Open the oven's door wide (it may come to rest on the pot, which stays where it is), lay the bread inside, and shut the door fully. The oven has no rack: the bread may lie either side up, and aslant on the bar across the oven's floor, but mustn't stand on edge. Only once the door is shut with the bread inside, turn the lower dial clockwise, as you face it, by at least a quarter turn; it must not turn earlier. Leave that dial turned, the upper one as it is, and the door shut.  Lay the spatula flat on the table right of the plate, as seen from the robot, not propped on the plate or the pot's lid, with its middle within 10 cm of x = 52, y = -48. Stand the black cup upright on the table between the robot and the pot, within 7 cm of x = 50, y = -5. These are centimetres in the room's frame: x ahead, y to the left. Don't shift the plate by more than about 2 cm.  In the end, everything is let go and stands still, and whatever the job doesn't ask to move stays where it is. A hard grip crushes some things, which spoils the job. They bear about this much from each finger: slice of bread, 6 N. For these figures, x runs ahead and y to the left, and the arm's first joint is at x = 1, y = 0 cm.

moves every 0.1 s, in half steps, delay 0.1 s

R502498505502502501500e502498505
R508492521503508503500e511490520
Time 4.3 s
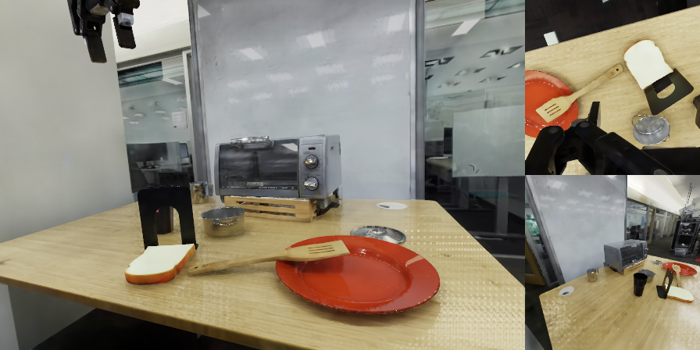C508 R452470347505600508419499559088e372403249

R522486546506520507500e523478543
R535478580511532511500e539464571
R551476613513544516500e559454601
R567478642515552522500e577450631
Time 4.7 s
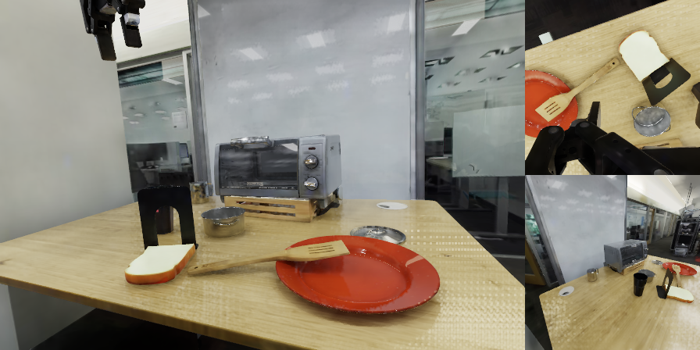C508 R454467355503599512427493568088e376400255

R583484666515560526500e592452657
R597496685515566530500e607462676
R608510701514572534500e619478688
R614528710515574537500e630498693
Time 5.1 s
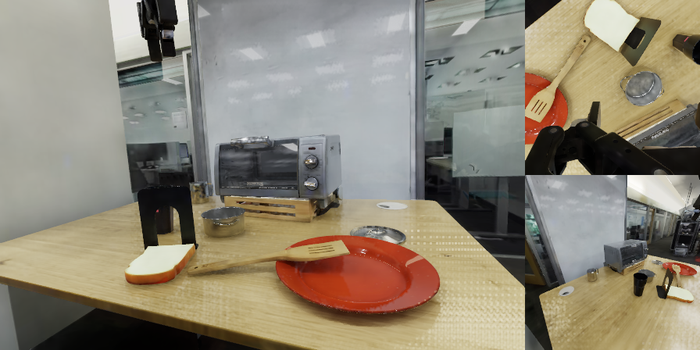C508 R465465378494597523454477586088e388395274

R619544714516576539500e636520691
R621558711515576541500e637542683
R617570698514572543500e635560671
R613578683512568542500e630576654
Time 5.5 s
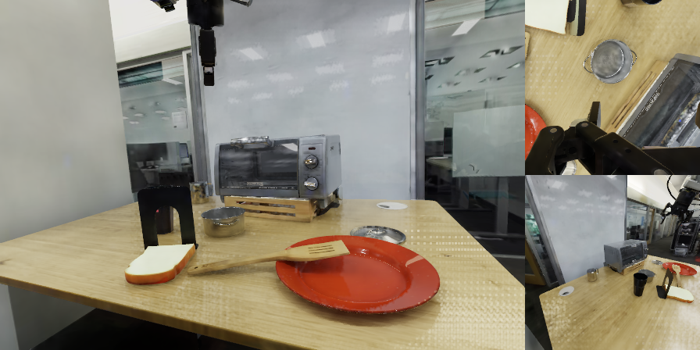C508 R480473407486593534494465593088e405398298

R603580666513564540500e618584636
R593576644512558538500e603586614
R577566620510550533500e587582592
R562550594508540527500e569570569
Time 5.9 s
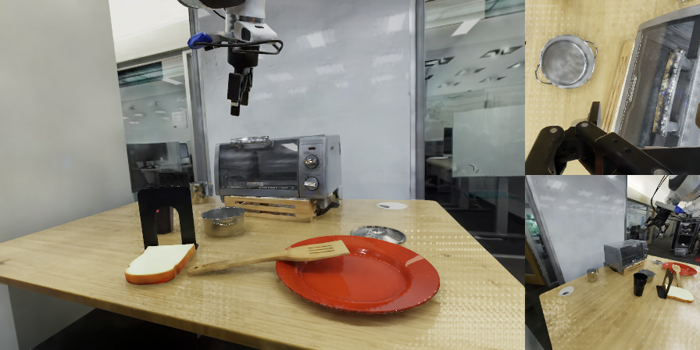C508 R493487428481588544528462588088e419408316

R543530568507528520500e548552545
R527510544505518513500e528532525
R515496526506510507500
R506488516505506504500
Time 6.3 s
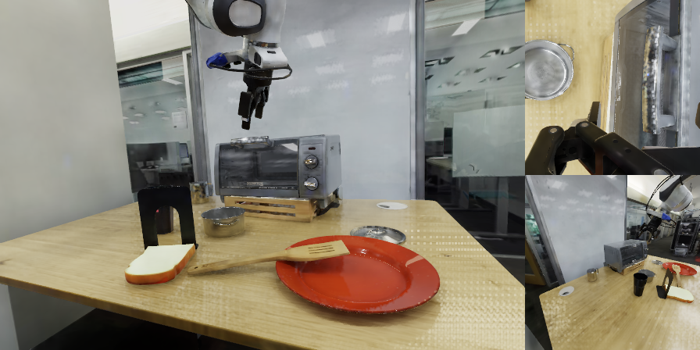C508 R498492436480586547540463584088e425414322

R502488510505504504500
R499490506503504503500
R500494504502504505500
R498496504
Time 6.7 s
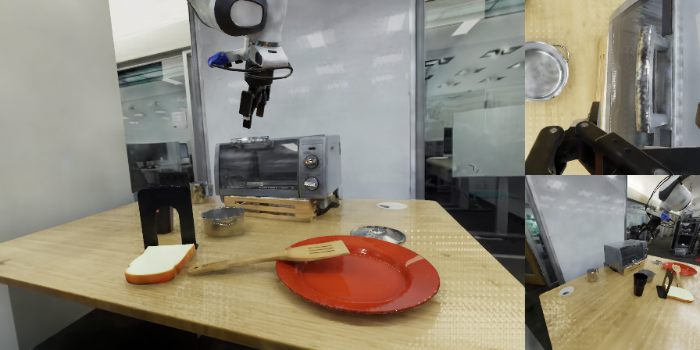C508 R498491436480585548541463583088e426415323

hold
hold
hold
hold
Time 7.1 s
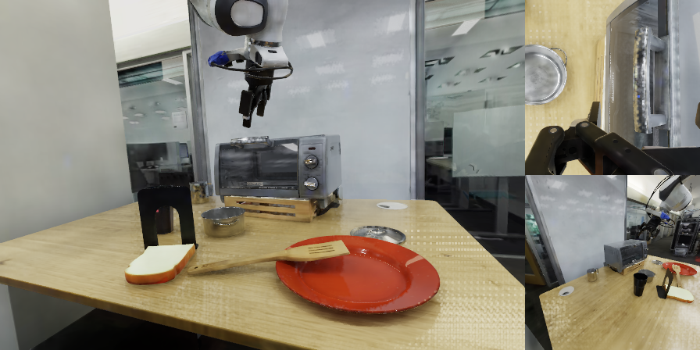C508 R499490437479585549542463583088e426415323

R498508506492500503482
R498512510485500509482
R499518517478500510468
R503524519474498510478
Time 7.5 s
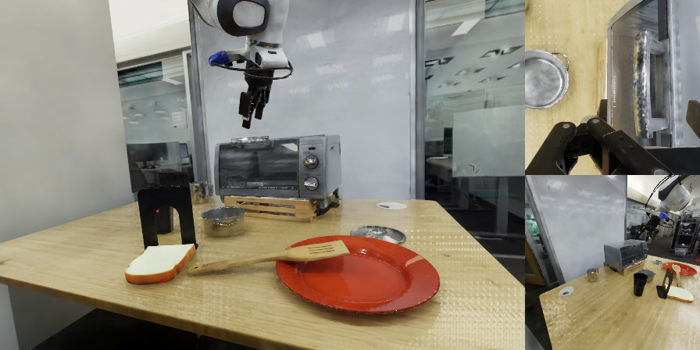C508 R497491438476585546545468584067e428418325

R507528520473498508469
R508530521473498506479
R505538524474498504477
R502546525477500503484
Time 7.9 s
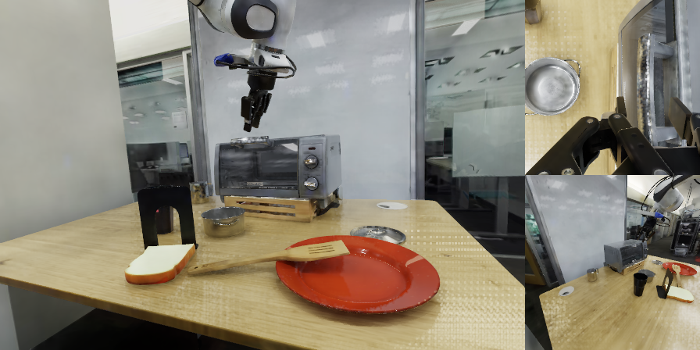C508 R497494441469588536546480587036e433426330

R495558526483500499494
R491568527488498497500
R490554518492498494500
R495536511492498492500
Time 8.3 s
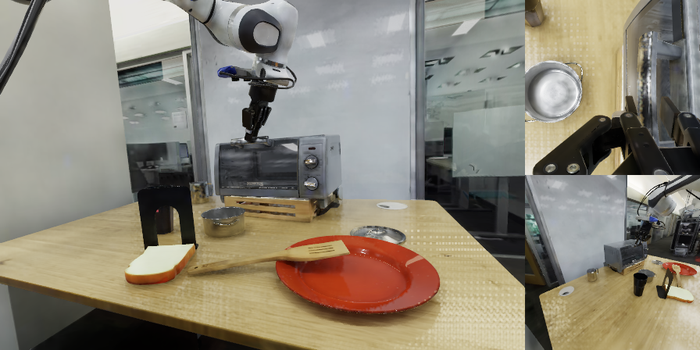C508 R495503444466589532546486588030e435433335

R502516505495500491500
R506506502495500491500
R498506484504500491500
R488510467511500489500
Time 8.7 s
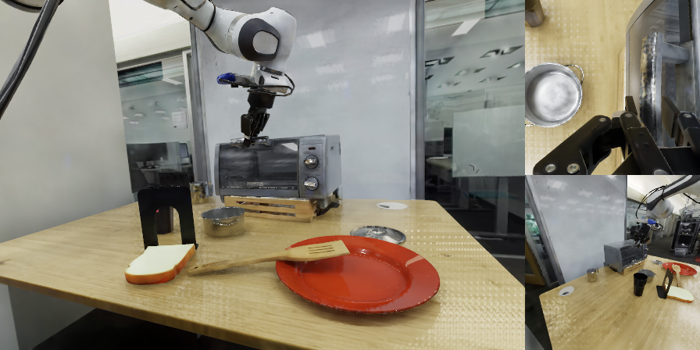C508 R494505445467589532546486588030e435433335

R472516442522498490500
R454516419528496490500
R442516401533494490496
R433522387533494490500
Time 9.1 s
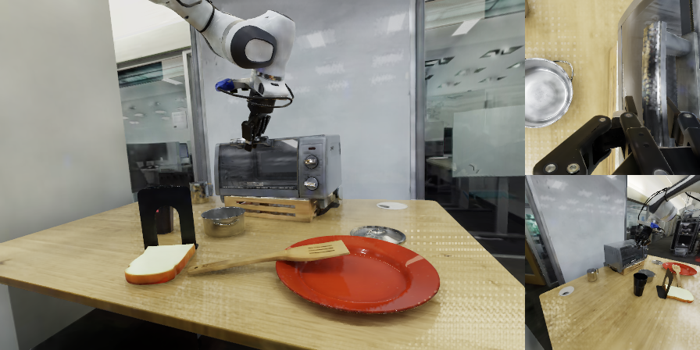C508 R494508443470584544546472584029e432425330

R430536379531494489495
R432544379530494487500
R437552388529496482500
R443554395528496480500
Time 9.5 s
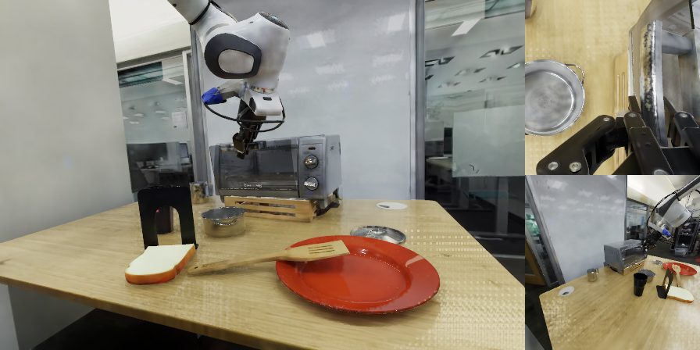C508 R488514432471576559544456578024e427414321

R449556402527498477500
R452558408525498476500
R460560415524500475500
R464564421524500475500
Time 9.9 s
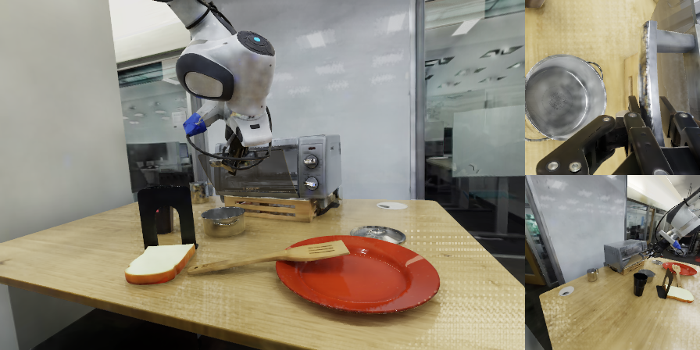C508 R483523422477567571540441570024e425410316

R469566430521498476500
R476570435518498479500
R482572446513498480500
R486578457512498483500
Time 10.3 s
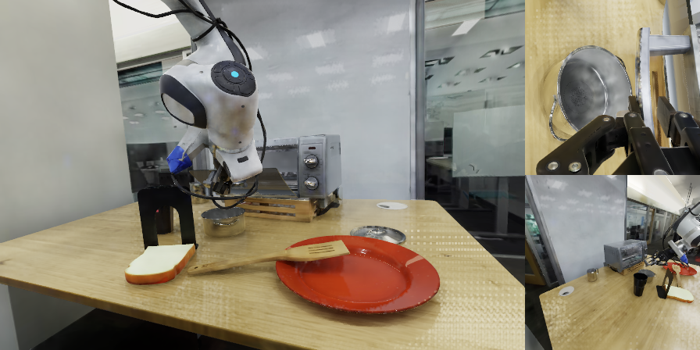C508 R479534414482560578536430562024e427411314

R482558455508496486500
R478536449504496491500
R477490447503496493500
R477450447502496494500
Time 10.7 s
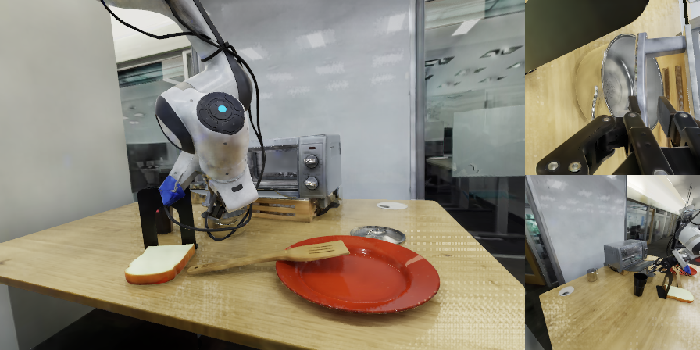C508 R477544409484559579534428560024e429412314

R482410446500488489500
R481382442496478483500
R480388441490468478500
R480406441487460475500
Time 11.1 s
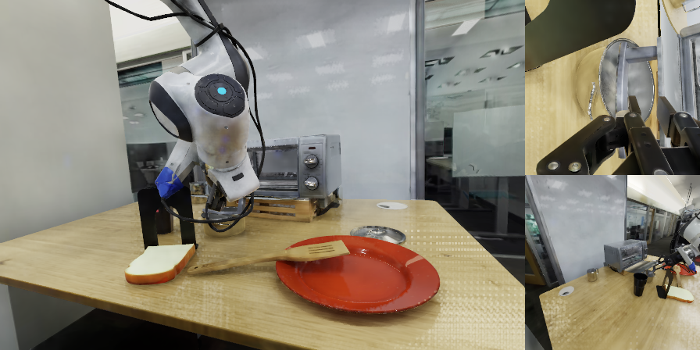C508 R478532405482560578524426562024e425408310

R474436443483456473500
R476460444483454473500
R477474447481454474491
R483478449481454474491
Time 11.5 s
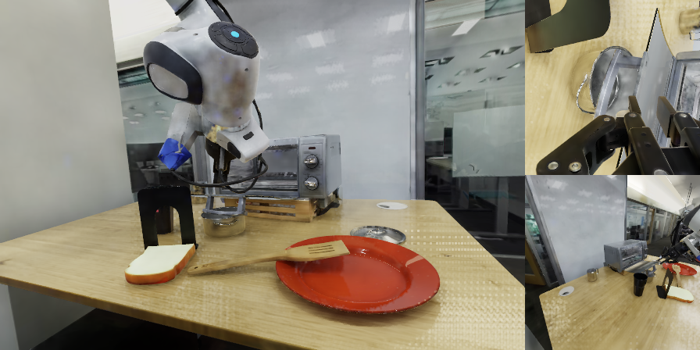C508 R477524401474568569499429570022e419403305

R487474455481454472486
R491472459483454473493
R492472464485456474487
R491474466486460477493
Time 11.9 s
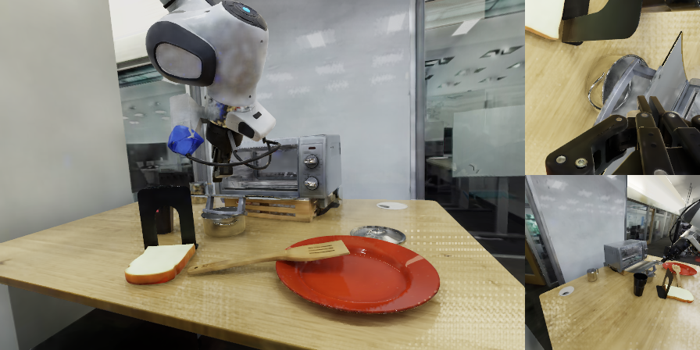C508 R476522396469577556475436573006e417402304

R492480473490472483494
R491486476492482488500
R492490479495488491500
R492492479496492494500
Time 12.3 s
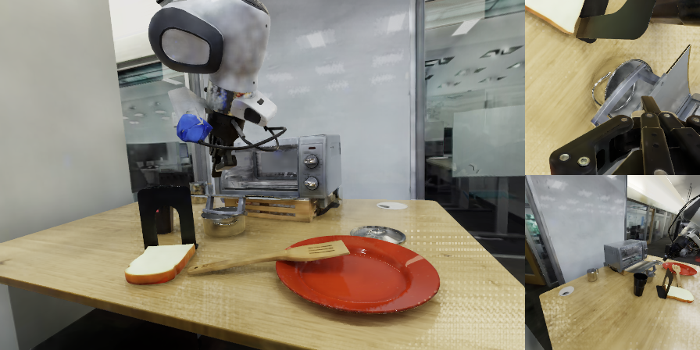C508 R476520395469580551464440572000e416402304

R493492482498494495500
R493492482498494495500
R492492483497494497500
R491494485
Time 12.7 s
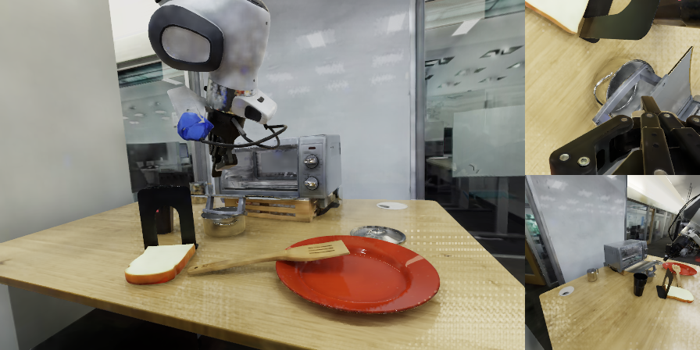C508 R476520394469581550462442572000e416401303

R491498490
R494502493
R497504497
R500504500
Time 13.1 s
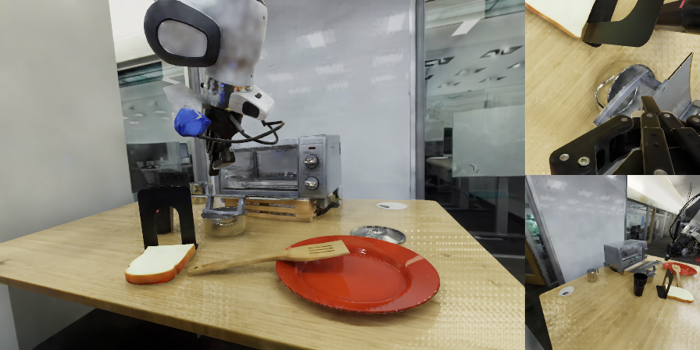C508 R475519393469582549461442572000e414401302

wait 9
R501506498499498497500e502500501
R497522486493488491500e501502503
R493542471486476481500e499502506
R487564455478462471500e500502511
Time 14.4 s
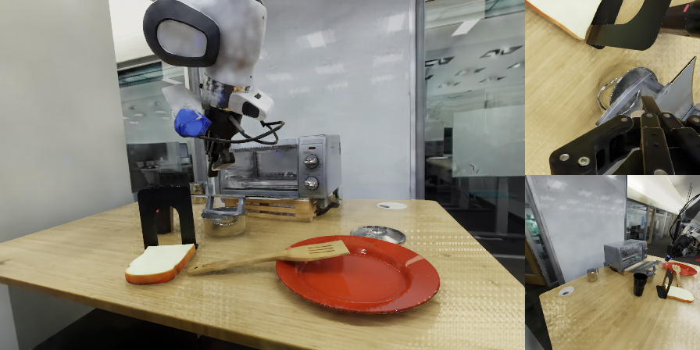C508 R475521391469584545455445571000e414401303

R485580444473448462500e499504513
R485586439469436456500e498504514
R487584440470426454500e499504517
R487578449472420453500e497504516
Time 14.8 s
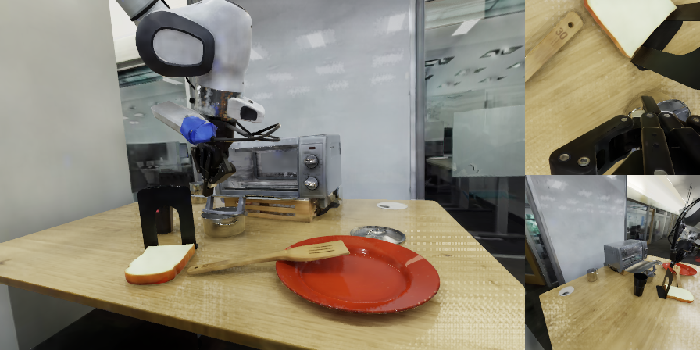C508 R473532381477595522426468559000e414401304

R489568460478418456500e497504516
R488556473482420462500e496504514
R487544484486428468500e496504514
R491534492490440474500e498502510
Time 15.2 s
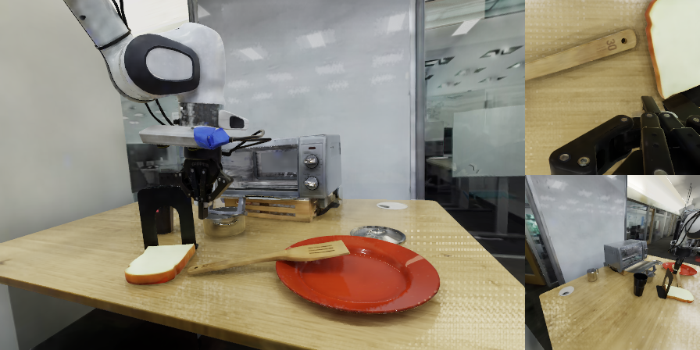C508 R471541375493600503404492526000e413401306

R493524497494458482500e499502508
R496514500498476490500e500502504
R499508502502488496500
R501506503501494498500
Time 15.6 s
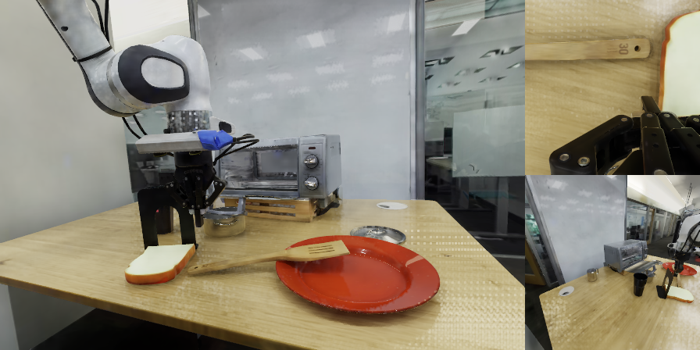C508 R470543375499600499400499509000e413401307

R501506503
R501506503
R501506503
R501504503
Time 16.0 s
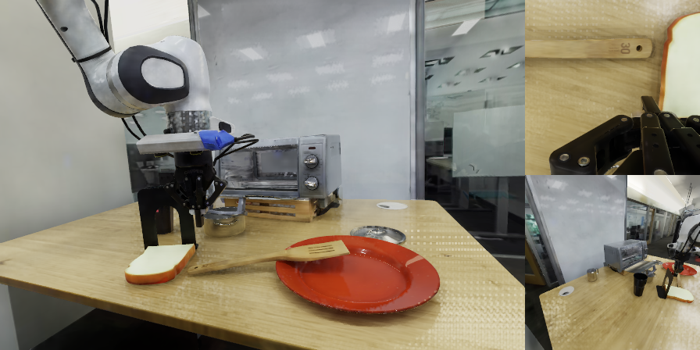C508 R470543375500600499400500508000e413402307

hold
hold
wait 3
R501530498
R501560498
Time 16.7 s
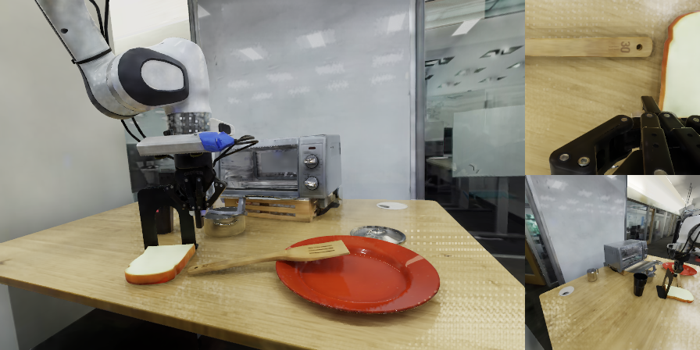C508 R470544375500600499400500507000e414402308

R499558497
R499570497500500500500
R501572498
R503558499
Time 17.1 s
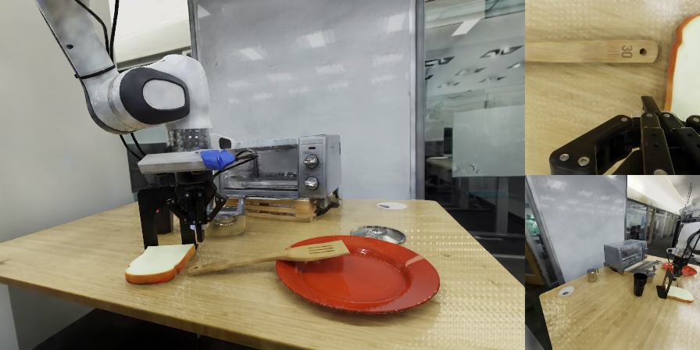C508 R470554375500600500400500506000e418405312

R503546499
R504526500
R506510501
R488500502
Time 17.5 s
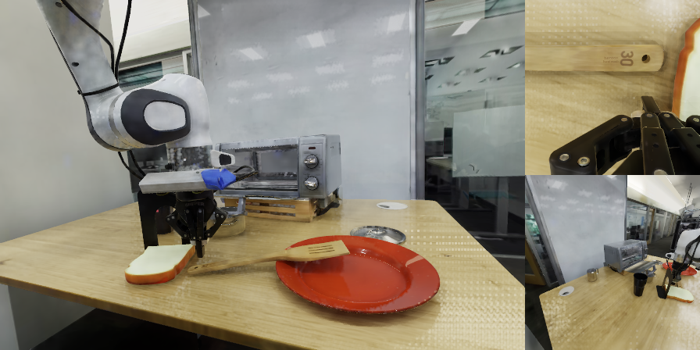C508 R469560375500600500400500506000e421408315

R471498501
R450498496
R430496492
R421492486
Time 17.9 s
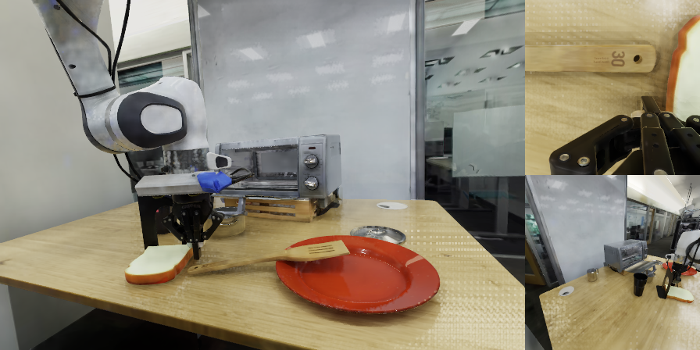C508 R464561375499600500400499505000e420408315

R416486482
R418480478
R419478476
R418478473
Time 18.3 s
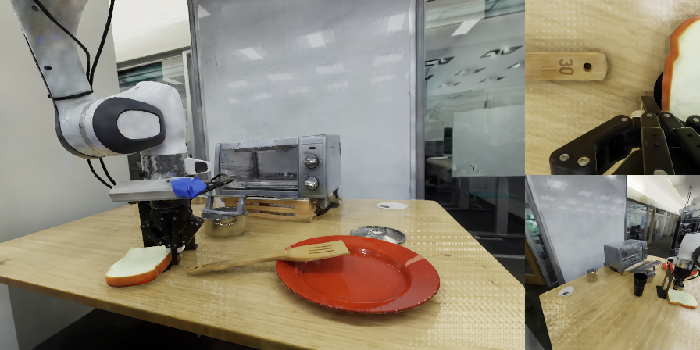C508 R453562373499600500400499505000e416406315

R418480473
R420480474
R419480476
R421480477
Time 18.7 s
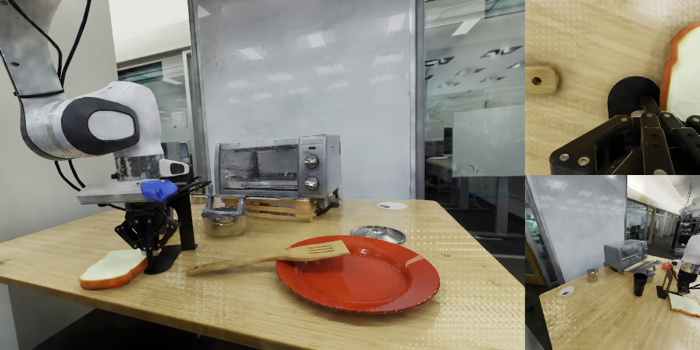C508 R442562371499600500400499505000e411404313

R421480477
R443480480
R449480482
R455482483
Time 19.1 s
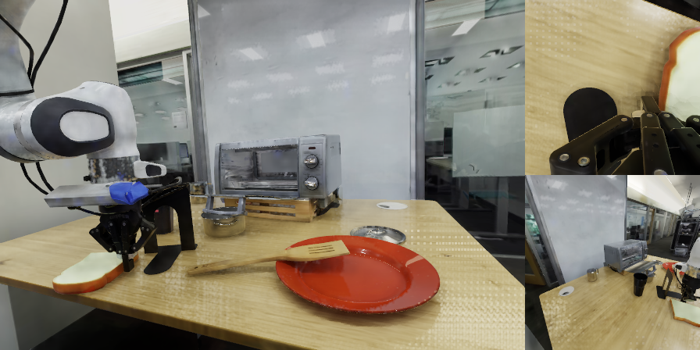C508 R432561368499600499400499505000e407402312

R456482486
R463484489
R467482490
R473484491
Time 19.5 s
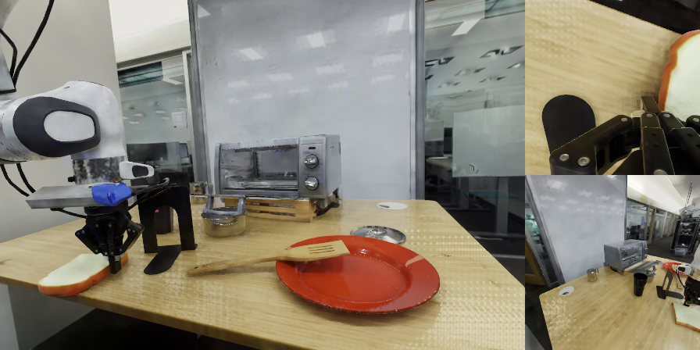C508 R427561367499600499400499505000e405401311

R473484491
R475484492
R475484492
R475484493
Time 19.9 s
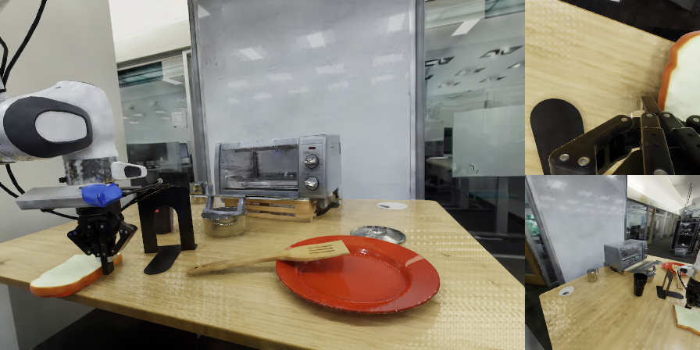C508 R424561366499600499400499505000e404401310

R476484494
R483484495
R489484495
R493484497
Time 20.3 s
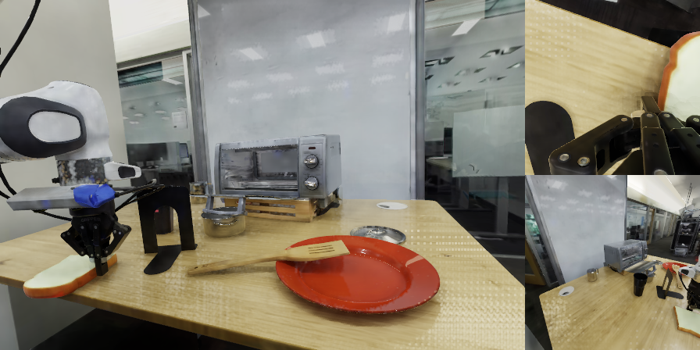C508 R422561366499600499400499505000e403400310

R494484498
R494484498
R495486496
R498490495
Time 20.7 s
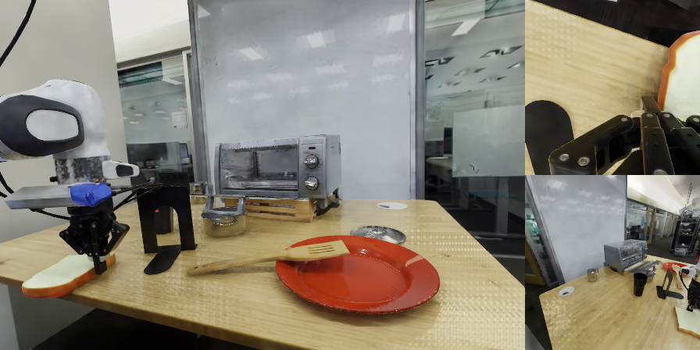C508 R421560366500600500400500506000e402400309

R501494494
R502498494
R503500497
hold
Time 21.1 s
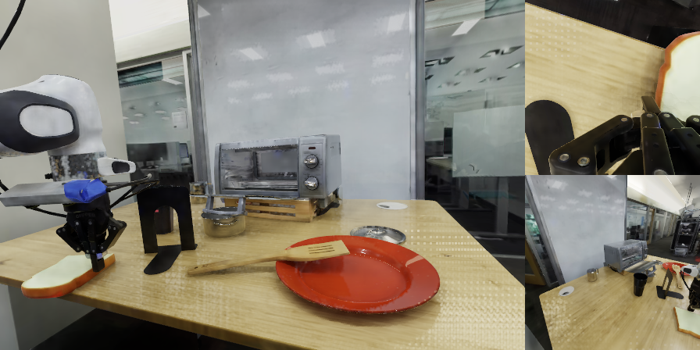C508 R421559365501600501400500507000e401399307

hold
hold
hold
hold
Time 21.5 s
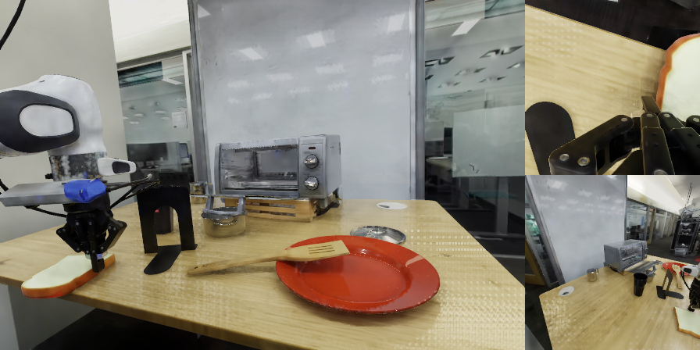C508 R421559365500600500400500507000e401399307

R500502504
R500502504
R500502504
hold
